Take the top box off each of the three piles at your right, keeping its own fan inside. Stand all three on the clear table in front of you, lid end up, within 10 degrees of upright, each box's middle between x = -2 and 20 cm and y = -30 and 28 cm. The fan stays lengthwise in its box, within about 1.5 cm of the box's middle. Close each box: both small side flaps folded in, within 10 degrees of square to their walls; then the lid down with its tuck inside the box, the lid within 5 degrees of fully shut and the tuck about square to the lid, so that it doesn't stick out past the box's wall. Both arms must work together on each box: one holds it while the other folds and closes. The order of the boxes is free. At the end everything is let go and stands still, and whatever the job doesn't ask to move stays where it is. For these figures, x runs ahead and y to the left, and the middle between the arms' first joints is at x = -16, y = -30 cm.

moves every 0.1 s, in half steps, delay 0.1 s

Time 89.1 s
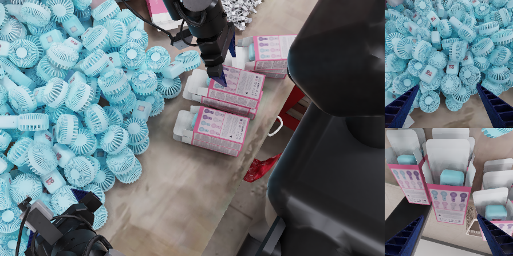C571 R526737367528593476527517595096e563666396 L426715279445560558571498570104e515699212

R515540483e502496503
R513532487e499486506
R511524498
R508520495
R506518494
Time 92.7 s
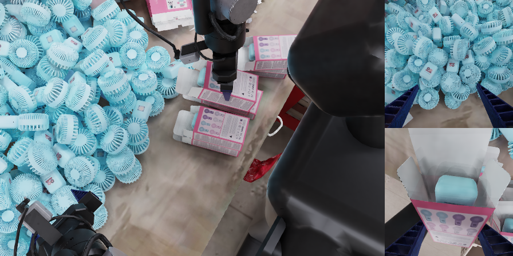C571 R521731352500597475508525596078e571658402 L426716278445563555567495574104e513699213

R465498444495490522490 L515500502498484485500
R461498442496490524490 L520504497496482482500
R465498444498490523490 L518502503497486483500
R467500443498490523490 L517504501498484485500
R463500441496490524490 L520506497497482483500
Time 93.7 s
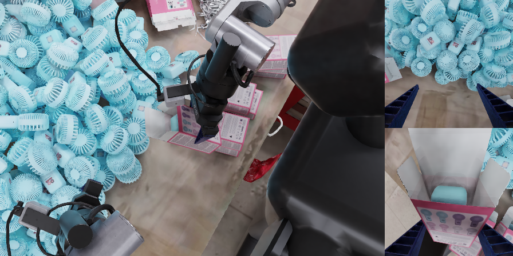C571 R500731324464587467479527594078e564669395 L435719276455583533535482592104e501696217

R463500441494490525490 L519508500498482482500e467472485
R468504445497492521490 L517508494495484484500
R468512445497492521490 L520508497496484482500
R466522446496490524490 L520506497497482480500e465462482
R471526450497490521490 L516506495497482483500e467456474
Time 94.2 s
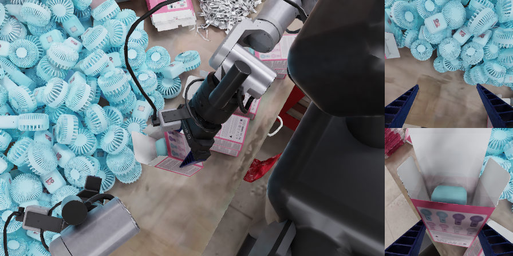C571 R489732309448576461465523591078e562679388 L441720276464590524515480597104e495691217

R472528451497492521490 L516506495495484484500
R468530449496492524490 L520508497496482482500
R474532450497492521490e515546460 L518506496497484483500e473464486
R472534451498492520490e515544455 L517506494497484483500e475464487
R468534449497492521490 L517508494496482482500
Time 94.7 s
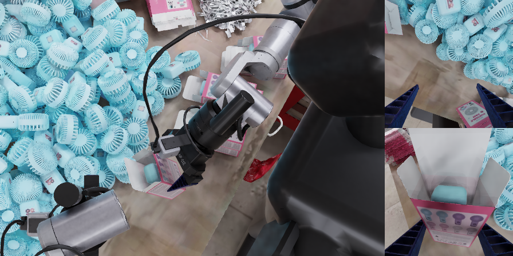C571 R480738296436562454453516587078e564689378 L446722275477596516495482598104e487681213

R471532454497492521490 L517506497497482483500
R471534454497492521490 L518506496497482483500e481472496
R467536452498492523490 L517508494496482482500e481468496
R471536457498492520490 L516506495496484482500
R479544471498494515490 L517506497497484483500
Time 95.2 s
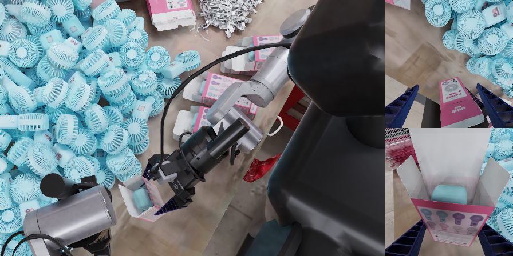C571 R471746283429545447443507582078e566697367 L451724273491599510476488596104e483675212

R483546480498496515490 L515506498498484485500
R487546487499496513490 L512506497497488488500e487472491
R487536491498498508490 L510504496496490490500e487466487
R490526495499500506490 L507502496499492494500
R493520497 L506502499499492491500
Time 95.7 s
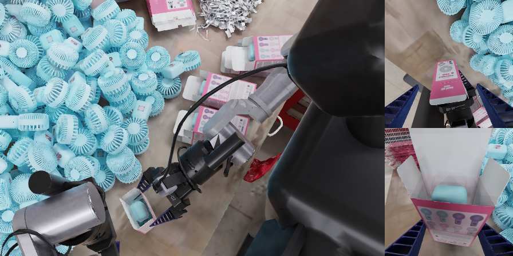C571 R468756278426535443439501579078e567702357 L454725273501600508464493593104e480670212

R496518500 L503502498498490489500e488474496
R496514500 L504502500497492492500e486466492
R496512498 L501502494497492495500
R496510498 L504502500499494494500
R496510500 L502500499499494494500
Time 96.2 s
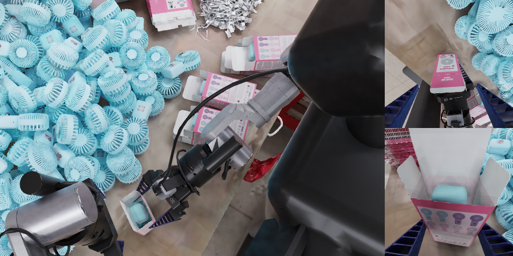C571 R467760277426535443439501579078e567703353 L455725272508599507457497590104e478666211

R496510500 L504502500499494494500e490466492
R497508499 L504502500500494496500e488458489
L497500495
L500500500
hold
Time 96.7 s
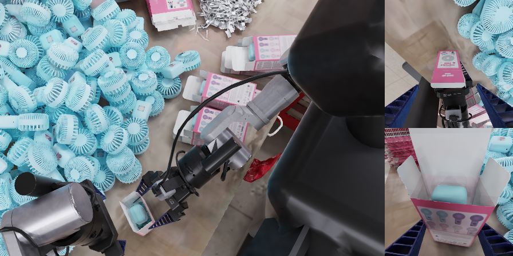C571 R466762277426535442439501579078e566703352 L456726272511599507453499588104e477661210

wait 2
L514510510
L525518522500502500500
L541530528
L548540527e500502500
L537530517e498490497
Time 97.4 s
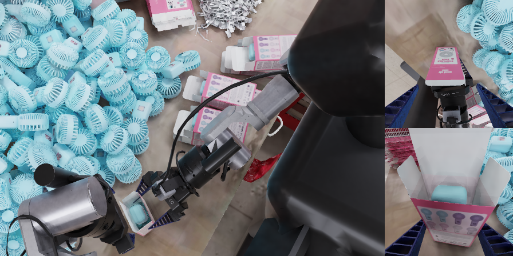C571 R466762277426535443439501579078e566703352 L462730277511599507453499588104e477664212

L523532507
L518544510
L519542507500500500485
L509528504500500500485
L504516502500500500472
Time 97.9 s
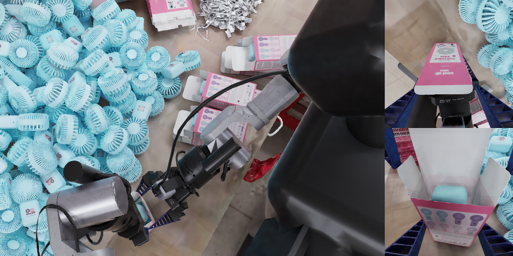C571 R466762277426535443439501579078e566703352 L467740279511599507453499588094e478666212

L503512501500500500479
L502510499500500500471
L502508499500500500480
L500510500500500500482
L500512500500500500490
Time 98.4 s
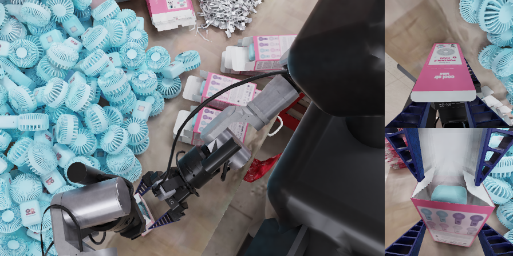C571 R466762277426535443439501579078e566703352 L467742279510599507453499588050e478667212

L500512500500500500495
L500508500
L500484500
L500462500
L492438498502502496500
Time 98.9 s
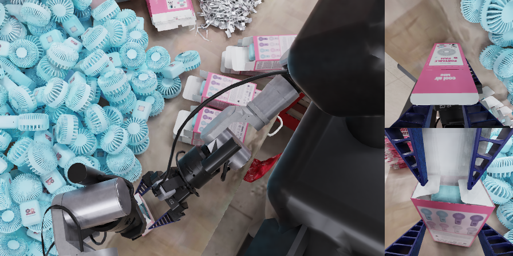C571 R466762277426535443439501579078e566703352 L468742279511599506453499588043e478667212

L488428496505502492500
L473440491505498492500
L468454487506498491500e492460491
L463480483507500489500e494470494
L457502480505500490500
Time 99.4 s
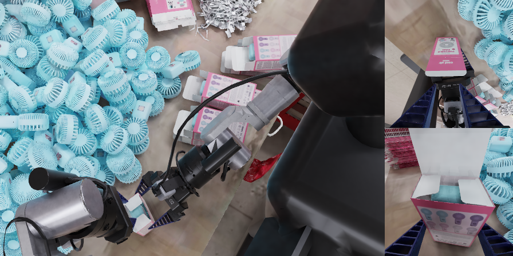C571 R466762277426535443439501579078e566703352 L463727277519598511454499589043e476659210

L474524485505498490500
L490534495504498491500
L516530507501498494500
L531520516
L546516525
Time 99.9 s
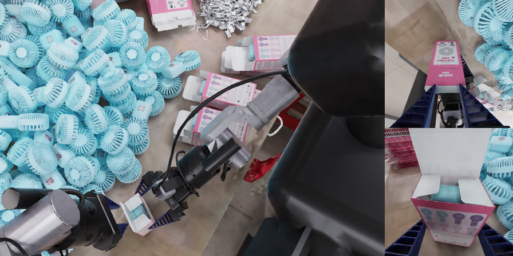C571 R466762277426535443439501579078e566703352 L461733276526596514453499588043e476661211

L553518528
L557520528
L551518525
L531510516
L521510511
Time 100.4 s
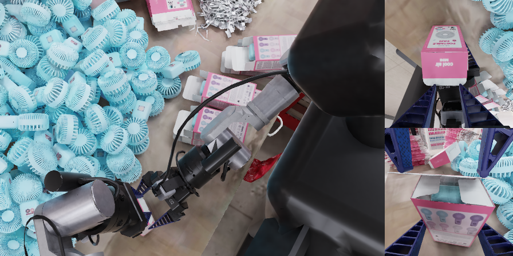C571 R466762277426535443439501579078e566703352 L473737282526596514453499588043e477664211

L521514511
L516520507
L503524501
L499516498
L494508494
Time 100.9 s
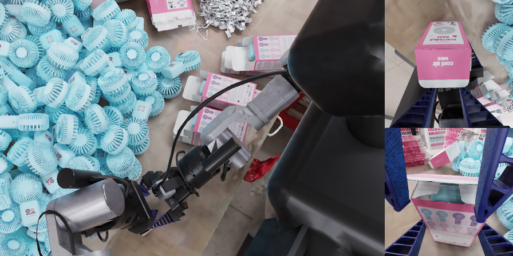C571 R466762277426535443439501579078e566703352 L476741284526596514453499588043e478667212

L487506494
L487504494
L490502495
L490500495
L487500494
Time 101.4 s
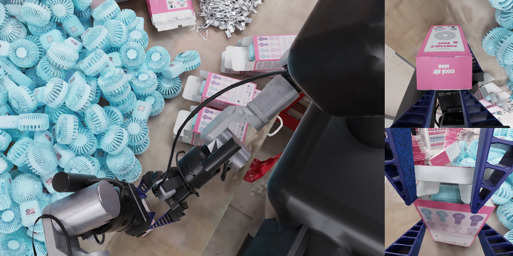C571 R466762277426535443439501579078e566703352 L474742283526596514453499589043e478667212

L487500494
L490498495
L493498497
L494500499
L494500499
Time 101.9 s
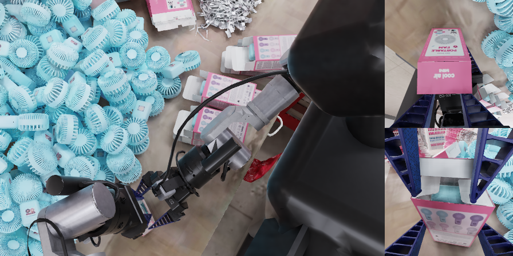C571 R466762277426535443439501579078e566703352 L472742282526595514453499588043e478666212

L496500498
L496500498
L496500498
L496500498
hold
L501490502
L507480503
L503464501499500503500
L496454498497502507500
L479466492496502509500
L470480486497502507500
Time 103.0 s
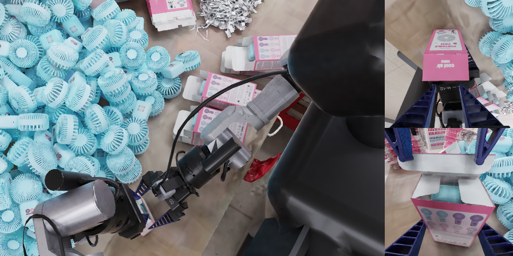C571 R466762277426535443439501579078e566703352 L470735281522597513453499588043e477663211

L473504484495500508500
L479520489495500508500
L503530501496500505500
L517528508498500504500
L522524510499502503500
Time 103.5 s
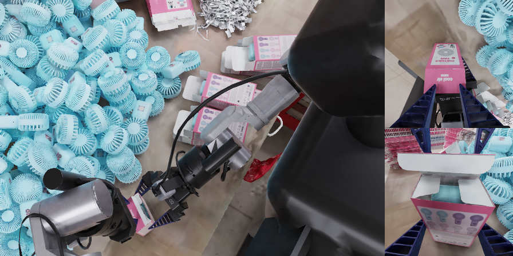C571 R466762277426535443439501579078e566703352 L465738278515599509453499588043e476662211

L515514505
L515512505
L513512506
L516512507
L513510506
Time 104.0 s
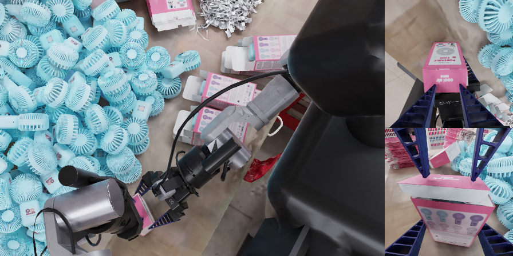C571 R466762277426535443439501579078e566703352 L467741279513599508453499588043e477664212

L513510506
L512510504
L509512504
L508510502
L507504500
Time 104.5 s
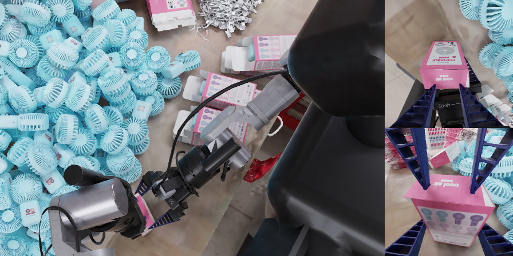C571 R466762277426535443439501579078e566703352 L468743280513599508453499588043e477666212

L507504500
L507504500
L507504500
L507504500
L507504500
L507504500
L507504500
R500500500500500500526 L504482500499500498518
R500500500500500500526 L501460497499500498518
R506490506500500500522 L488440496501500502532
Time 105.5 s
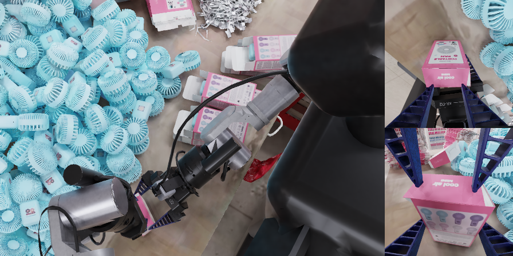C571 R466762277426535443439501579090e567703352 L468741280514599508453500588054e477664212

R514482510500500500505 L480434491499500503524
R514480508 L481444493499502503511
R525470513499502491500 L471444488500502504523
R535458523501506483500 L460436478499502503522
R536444524503508475500 L456446478499500503511
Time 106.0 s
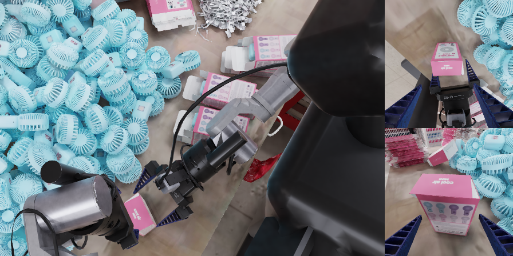C571 R471758282426540445442504581103e569702359 L462726276512599507454499589097e475656210

R537446522501510468500 L461462482
R537452529503510470500 L482480490e496472498
R538462538503510467500 L497492499e496476498
R535470544503512467500 L504502500
R533474548503512467500 L504502502
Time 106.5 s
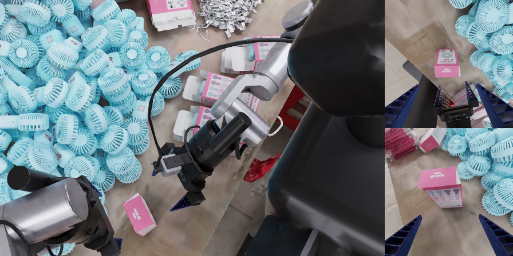C571 R482749291438564455455518587103e566695372 L455719273510599507453499588103e474649209

R534480550503512467500 L504500502
R530480552504512469500 L504502502
R534482550503512467496 L504502502e497486499
R531484554505514466500 Le497484499
R530488555505514466494e486482511
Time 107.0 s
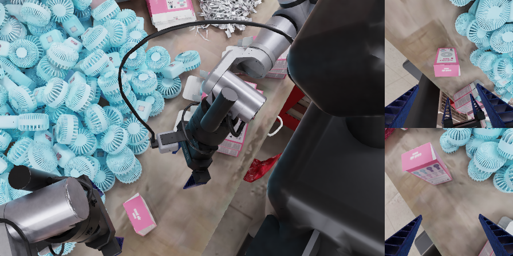C571 R493746305458583464473527593101e561687379 L456719273511599507454499589103e474648209

R530492555503512467500e489486509
R529496557503514467494
R528500560505514466500
R527502558505514466495
R528504560507514465500
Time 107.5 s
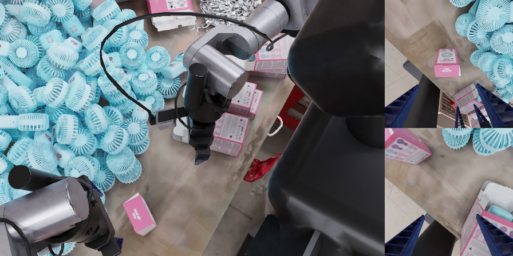C571 R503745319484594470494529595093e558682382 L456719273511599507454499589103e474647209

R528504560507514465500
R525502555504514469500 Le499486498
R513502536503510482500 Le499486498
R511502529502508485500
R515500528501506483500
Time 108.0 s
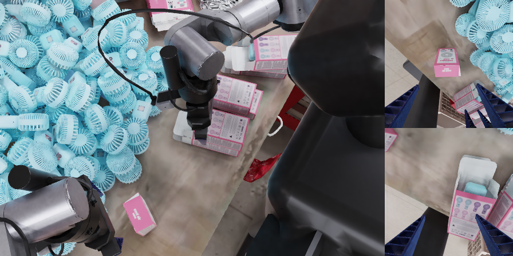C571 R510746332506596474512525596091e555678383 L456719273511599507454499589103e474646209

R511500526502506485500e485474510
R508500521501506487500e485472510
R507502522504504491500
R507502515503504489500
R506500510501504487500
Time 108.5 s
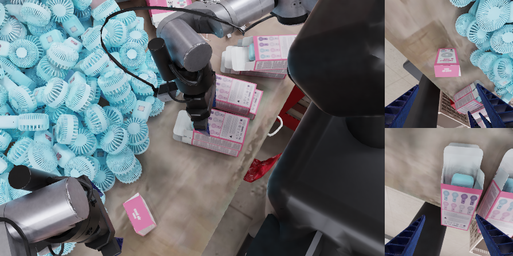C571 R513746337518595475519521596091e552674384 L456719273511599507454499589103e474646209

R504500507501504487500e480478498
R504500510503504489500e479474501
R502500515504504491500
R505500511503506489500
R502500503500502493500
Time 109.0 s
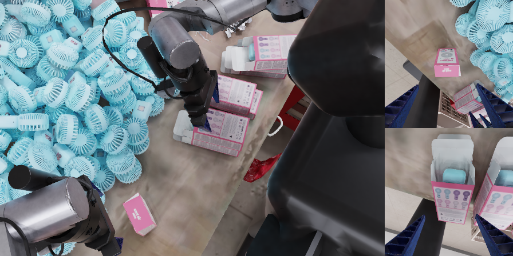C571 R515746340527593476526517595091e548671383 L456719273511599507454499589103e474646209

Re494490501
Re498490504
R498500504
hold
hold
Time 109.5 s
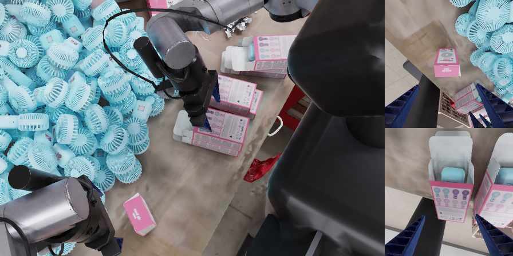C571 R515746340529592475526517595091e547670383 L456719273511599507454499589103e474646209

R507520496
R514540489
R521548484
R517542485
R514534489
R511526491
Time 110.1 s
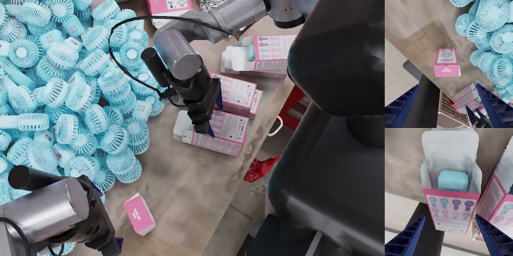C571 R518755338529593476526517595091e549674381 L456719273511599507454499589103e474646209

R508520490
R507518489
R506516487
R505512490
R505510492e497498499
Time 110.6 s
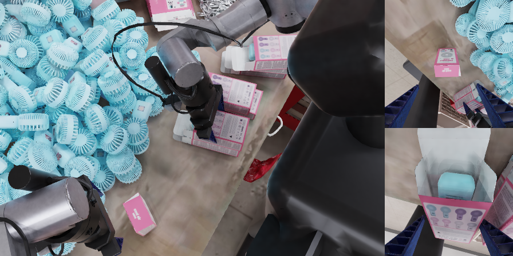C571 R519760336529593476526517595091e549676380 L456719273511599507454499589103e474646209

R505512492
R502510496
R504510495
R502508496500500500460
R502504496500500500460
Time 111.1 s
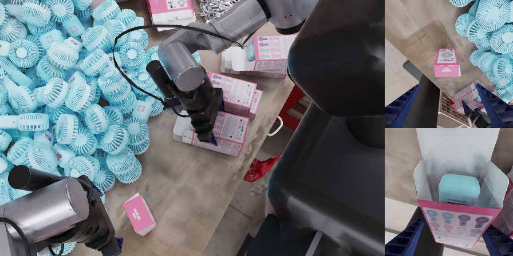C571 R519762335529593476526517595084e549676379 L456719273511599507454499589103e474646209

R502502496500500500460
R502502496500500500460
R502502496500500500460
R502502496
R502502496
R502502496
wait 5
R501486494
R501470494
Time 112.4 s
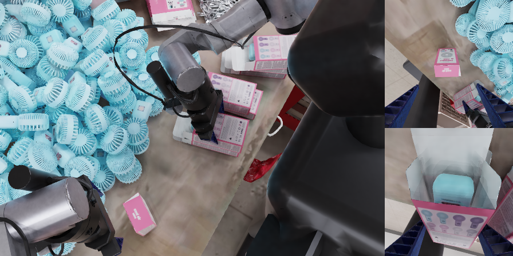C571 R520762334529593476526517595078e549676380 L456719273511599507454499589103e474646209

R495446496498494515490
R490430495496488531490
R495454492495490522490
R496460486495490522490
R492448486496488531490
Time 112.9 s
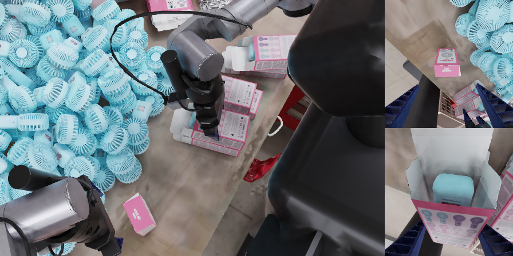C571 R519750333515596475518522596078e554672387 L456719273511599507454499589103e474646209

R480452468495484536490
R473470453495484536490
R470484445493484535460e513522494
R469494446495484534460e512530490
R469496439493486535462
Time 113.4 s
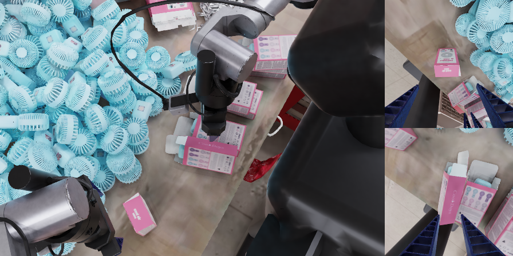C571 R511743325487595472497528596033e559671391 L456719273511599507454499589103e474646209

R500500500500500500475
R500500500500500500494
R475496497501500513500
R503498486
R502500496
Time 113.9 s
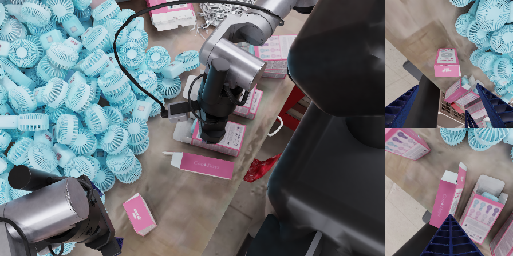C571 R507742321477593471491528596000e560673390 L456719273511599507454499589103e474646209

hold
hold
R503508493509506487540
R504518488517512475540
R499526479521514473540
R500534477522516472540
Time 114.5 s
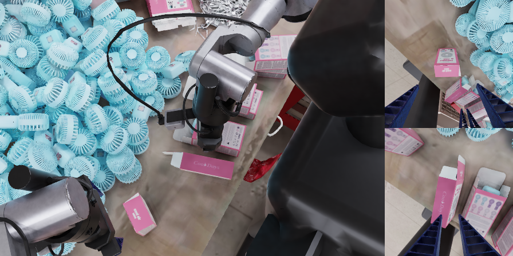C571 R508745318487597479500521598038e552674383 L456719273511599507454499589103e474646209

R503536475522516472536
R501536476521516473521
R500530481521516473506
R501522490522516472500
R503534498514510484500e470486453
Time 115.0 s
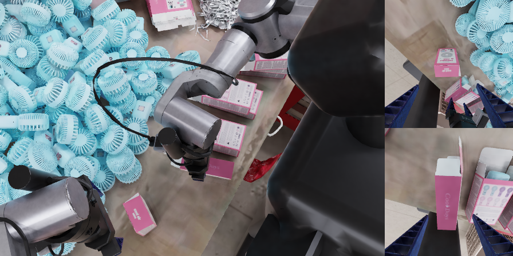C571 R509753312512599499517499599080e537676364 L456719273511599507454499589103e474646209

R504544502504504495500e489492486
R505542508
R504524502
R504520500
R503522501
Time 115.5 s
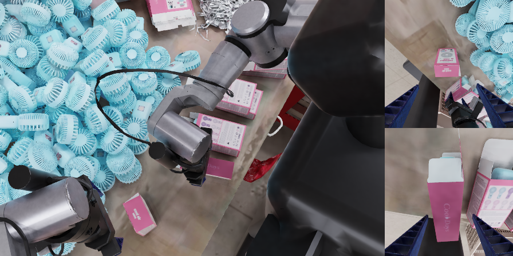C571 R510762312517599502520495598080e534676357 L456719273511599507454499589103e474646209

R504520500
R503516501
R503514501
R503512501e497494499
R502512499e494494499
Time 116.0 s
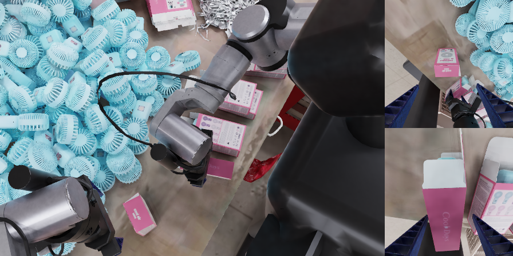C571 R511766312517599502520495598080e535677357 L456719273511599507454499589103e474646209

R498508504
R500502500501500502479
R499500498500500500479
R499500498500498500488
hold
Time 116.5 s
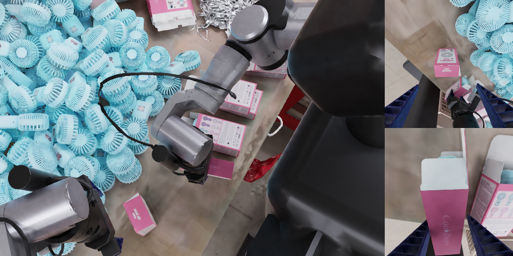C571 R512768312517599502520495598060e535677356 L456719273511599507454499589103e474646209

hold
hold
hold
R500496500500500500460
R500492500500500500460
R500494500500500500460
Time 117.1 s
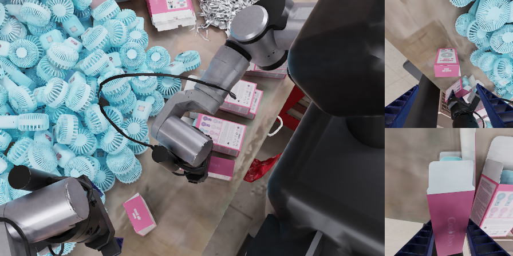C571 R511767312516599502519494598047e535676356 L456719273511599507454499589103e474646209

R499496503500502500460
R499498503500502500460
hold
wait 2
R498482501499498503490
R500468500499496506490
